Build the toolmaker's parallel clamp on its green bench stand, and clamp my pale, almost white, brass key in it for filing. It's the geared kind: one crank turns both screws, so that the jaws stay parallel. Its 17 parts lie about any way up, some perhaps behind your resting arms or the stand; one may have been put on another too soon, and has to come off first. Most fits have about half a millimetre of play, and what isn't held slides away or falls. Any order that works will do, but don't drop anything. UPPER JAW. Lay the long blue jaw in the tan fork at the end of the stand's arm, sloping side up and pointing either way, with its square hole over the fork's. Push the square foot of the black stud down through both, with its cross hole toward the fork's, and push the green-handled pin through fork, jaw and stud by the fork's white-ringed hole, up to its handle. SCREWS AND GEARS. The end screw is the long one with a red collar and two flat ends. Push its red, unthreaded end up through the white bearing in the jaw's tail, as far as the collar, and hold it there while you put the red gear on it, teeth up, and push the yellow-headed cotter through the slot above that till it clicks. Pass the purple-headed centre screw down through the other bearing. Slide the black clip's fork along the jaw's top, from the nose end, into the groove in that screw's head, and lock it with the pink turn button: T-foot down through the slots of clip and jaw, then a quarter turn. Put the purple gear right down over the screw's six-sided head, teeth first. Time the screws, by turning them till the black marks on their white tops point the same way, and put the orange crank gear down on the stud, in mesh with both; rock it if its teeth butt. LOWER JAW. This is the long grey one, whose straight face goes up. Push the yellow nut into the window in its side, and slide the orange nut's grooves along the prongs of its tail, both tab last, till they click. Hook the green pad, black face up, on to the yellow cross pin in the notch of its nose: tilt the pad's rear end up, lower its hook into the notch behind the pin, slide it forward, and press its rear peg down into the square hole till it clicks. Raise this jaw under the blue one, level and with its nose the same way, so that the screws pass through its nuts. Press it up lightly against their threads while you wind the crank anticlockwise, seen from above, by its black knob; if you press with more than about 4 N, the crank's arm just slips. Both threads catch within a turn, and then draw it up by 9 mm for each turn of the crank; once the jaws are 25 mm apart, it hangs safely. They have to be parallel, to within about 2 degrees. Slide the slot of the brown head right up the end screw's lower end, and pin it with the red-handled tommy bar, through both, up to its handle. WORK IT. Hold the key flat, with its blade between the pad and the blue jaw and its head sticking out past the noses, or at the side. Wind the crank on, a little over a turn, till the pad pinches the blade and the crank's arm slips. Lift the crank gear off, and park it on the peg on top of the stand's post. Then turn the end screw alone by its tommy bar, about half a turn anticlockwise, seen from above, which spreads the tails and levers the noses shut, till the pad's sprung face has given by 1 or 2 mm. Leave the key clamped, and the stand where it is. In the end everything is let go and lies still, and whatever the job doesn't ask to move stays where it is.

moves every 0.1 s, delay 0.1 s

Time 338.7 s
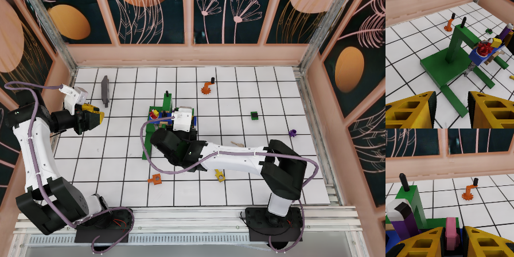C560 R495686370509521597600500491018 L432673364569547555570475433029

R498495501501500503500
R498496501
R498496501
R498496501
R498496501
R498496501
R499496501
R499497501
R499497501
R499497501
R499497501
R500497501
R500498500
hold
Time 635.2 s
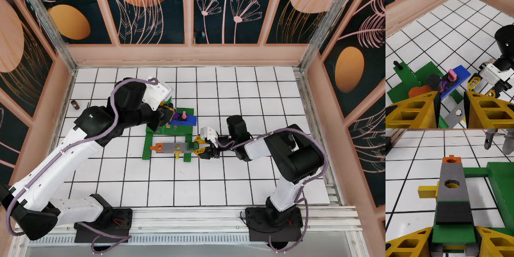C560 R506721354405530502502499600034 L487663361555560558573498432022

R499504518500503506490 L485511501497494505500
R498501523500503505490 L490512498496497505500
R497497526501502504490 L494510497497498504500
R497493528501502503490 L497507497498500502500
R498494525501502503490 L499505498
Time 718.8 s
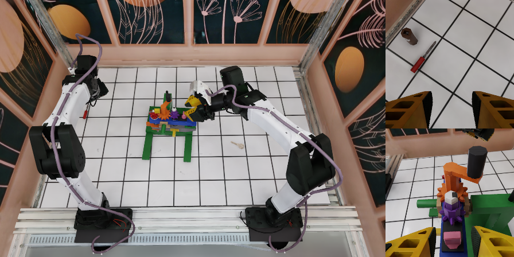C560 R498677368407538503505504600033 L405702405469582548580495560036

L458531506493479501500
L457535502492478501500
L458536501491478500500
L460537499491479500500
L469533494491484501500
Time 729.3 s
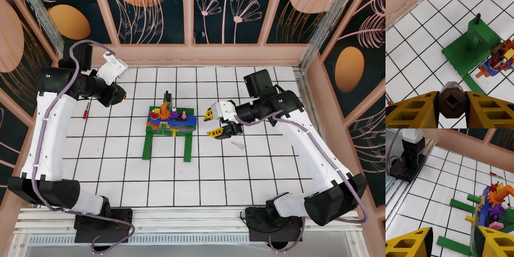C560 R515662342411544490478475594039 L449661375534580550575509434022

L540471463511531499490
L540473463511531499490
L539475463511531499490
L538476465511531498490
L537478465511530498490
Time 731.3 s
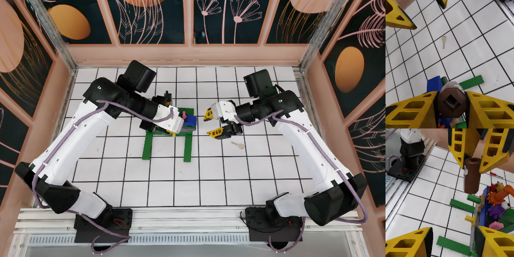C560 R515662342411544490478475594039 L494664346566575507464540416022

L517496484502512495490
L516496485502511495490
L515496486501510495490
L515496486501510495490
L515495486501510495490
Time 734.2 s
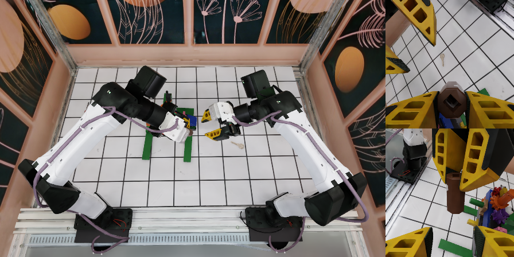C560 R513661341411543488476476594039 L501665340570572499452545425022

R480510502498500500500
R483512503
R486512504
R488512505
R488511505
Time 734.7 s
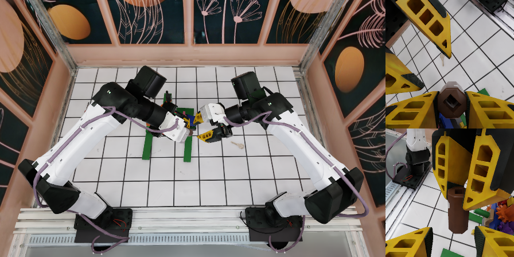C560 R508662339411542484473479594039 L501665340570572499452545425022

R488512504
R488512504
R488513505
R488512505
R488512505
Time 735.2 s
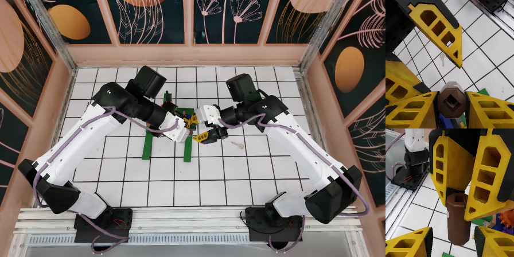C560 R504664339411542484473479594039 L501665340570572499452545425022

R489511505
R491510505
R494509505
R495509504
R495509504
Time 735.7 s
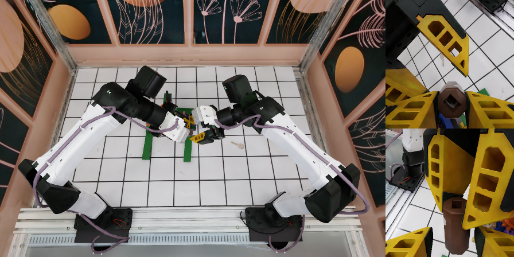C560 R502665339411542485474479594039 L501665340570572499452545425022

R496509504
R496506503
R497502503
R498500502
hold
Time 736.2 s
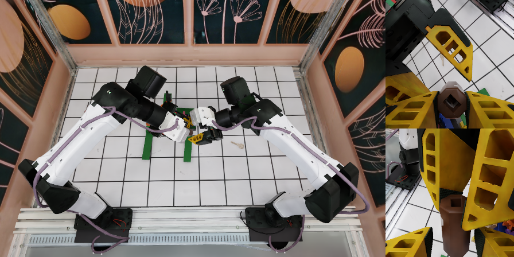C560 R501667340411543486475478594039 L501665340569572499452545425022

hold
hold
hold
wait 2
R501501499499499500461
R501501499499499500461
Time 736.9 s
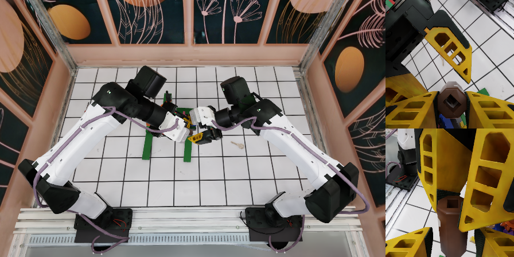C560 R501667340411543487475478594030 L500665340569572499452545425022

R501501499499499500479
R501501499499499500479
R501501499499499500479
hold
hold
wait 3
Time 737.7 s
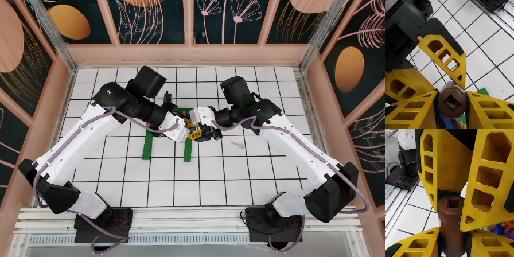C560 R501667340411543486475478594022 L500665341569572499452545425022

hold
L501500500500501500514
L501499500500501499512
L500499500500501499510
R500498499 L501500500
R500496499 L501499500
R500496500 L501499500
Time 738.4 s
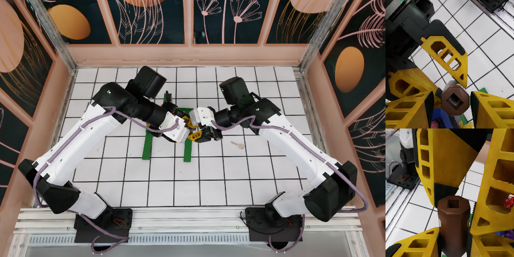C560 R501668340411543485474480595022 L500665340569572499452545425033

R500496500
R500496500
R500496500
R500496500
R500497500
R500497500
R500497500
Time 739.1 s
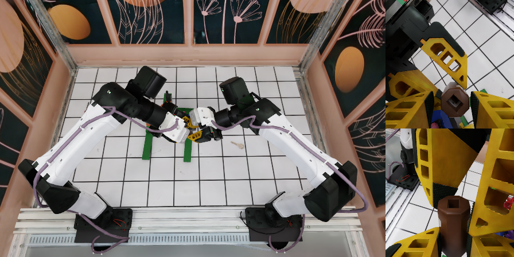C560 R501668340411543485474480594022 L501665340570572498452545425033

R500497500
R500497500
R500497500
R500497500
R500497500
R500497500
R500497500
R499498501
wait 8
L483485501
L467469502
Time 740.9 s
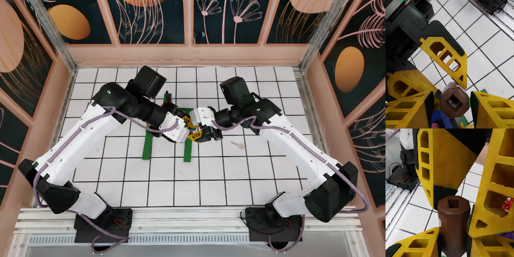C560 R501667340411543485474479594022 L501665340570571498452545425033

L469471500
R501502499 L479482494
R501502499 L489500486495502504500
R501502499 L493504486495502504500
R501502499 L494502489496501503500
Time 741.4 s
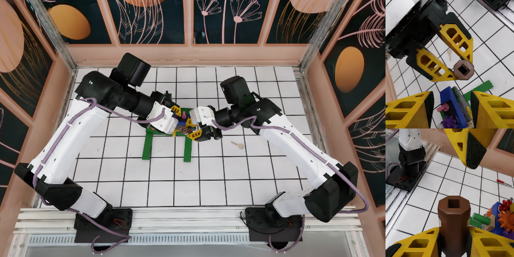C560 R501667340410542486475478594022 L494656343571570502454549426033

R501502499 L495501491497501502500
R501502499 L496500493497500502500
R501502499 L498499495
R501502499 L499499497
R501502499
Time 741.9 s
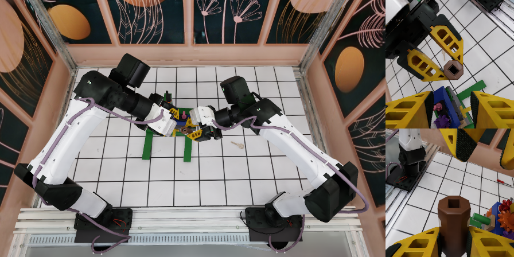C560 R501667340410542486475478594022 L492657341570572499453545425033

R501502499
hold
hold
hold
hold
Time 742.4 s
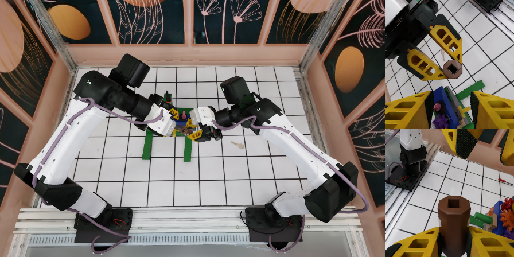C560 R501667340411543485474479594022 L492657341569572499452545424033

R500506500501507501490 L488507506499494498500
R500511499501513502490 L476513512498488497500
R501512500502516502490 L473514513497486496500
R495511500503519504490 L470510519500482494500
R490512503505522506490 L471509520501482492500
R490513505504521506490 L475509518501484493500
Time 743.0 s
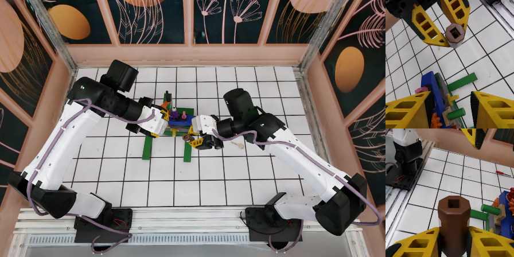C560 R502672336410543495485481597022 L484663344569572504463540416033

R487512505505523507490 L475510521501483492500
R483509506506526509490 L475513523501482492500
R485507504506524509490 L477512520501483492500
R483504508506526511490 L476512522502483492500
R481501512507529513490 L475512523502482492500
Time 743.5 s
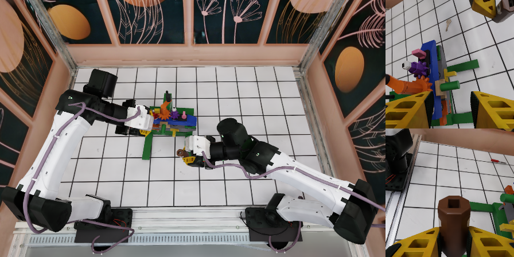C560 R497683328410543511502480598022 L473671350570569516485537408033

R482499511507527513490 L476511522502483493500
R482495514507528514490 L475513523502483493500
R480493519507530514490 L473514524503482492500
R482494519506528513490 L474513521503483493500
R483496520506528513490 L473513522503483493500
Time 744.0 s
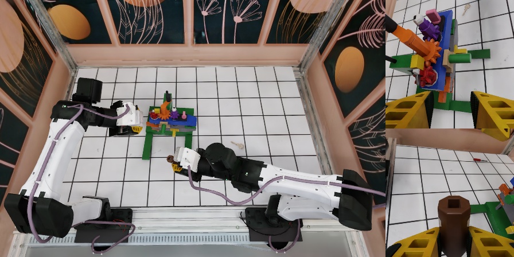C560 R488689325413537532524475594022 L463680357569566529508533406033

R484494523506530515490 L472512524504483493500
R486492522505527515490 L473512522504484493500
R486492523505527515490 L471513522504483493500
R486487525505528517490 L469513522504482493500
R485484523505526517490 L470512521504483494500
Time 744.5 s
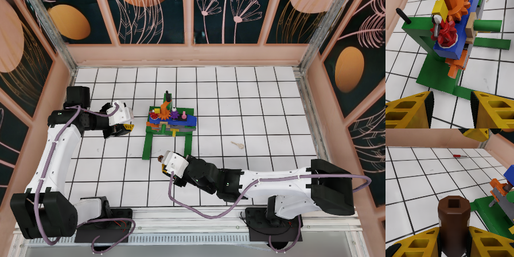C560 R480695328422533553545472585022 L452688364566563541529529409033

R483481524505526519490 L468512521504482494500
R483480526505527521490 L466513521504482494500
R485482524505525520490 L467514520503483494500
R488489524504525520490 L466516520503483494500
R490491525504525520490 L464518521502482494500
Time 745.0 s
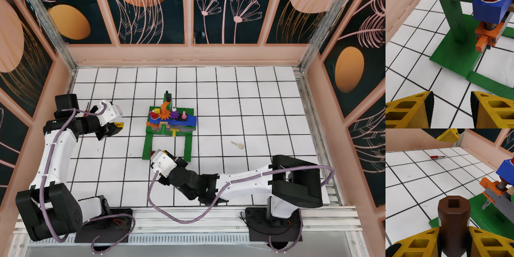C560 R472700334434526571565471571022 L440695371559559554550525417033

R491492524504524519490 L465518519502483495500
R494498525504524519490 L463518519502482495500
R497502527504525520490 L461518518503481495500
R499503527504524519490 L462518517502482495500
R503508530504525518490 L460519516502481495500
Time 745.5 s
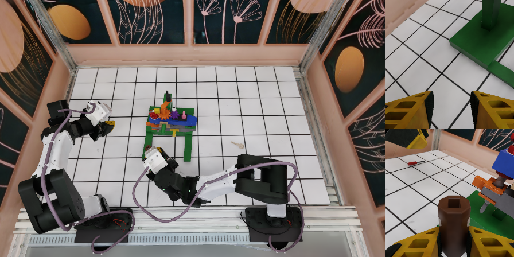C560 R466706342448517584580476554022 L428703376551557564568519429033

R506511531504526519490 L458519517502481496500
R508511531503525519490 L460518515502482497500
R512512528503522517490 L458519515502481497500
R515509523503520516490 L456520515502479497500
R514506519503517515490 L457520513501480498500
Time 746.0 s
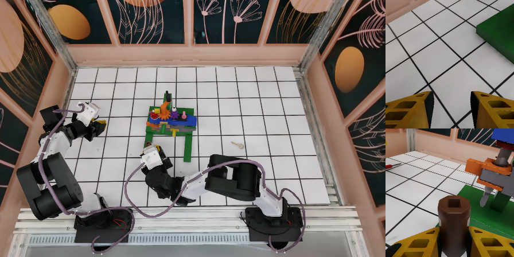C560 R463715351465511593591483537022 L416711381542555572582511444033

R514508518503517514490 L455521513501479498500
R514511519503517513490 L453521513501478499500
R514512518503516512490 L455521511501479499500
R516516520503516511490 L458520510501480500500
R517518522503515511490 L461517509502481501500
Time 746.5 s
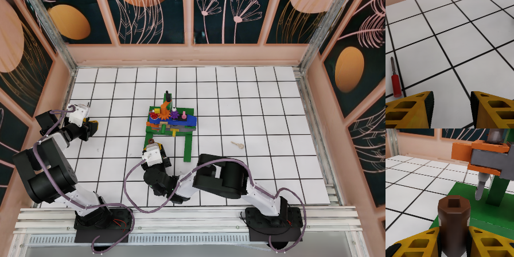C560 R464721356475507597596489526022 L403720386530556577592503461033

R517521524503515511490 L462516509502481501500
R518522524502515511490 L462516508501481501500
R516515518502513510490 L468511505501485501500
R514506510502510509490 L469510505502485502500
R512500504502508508490 L470508506503486502500
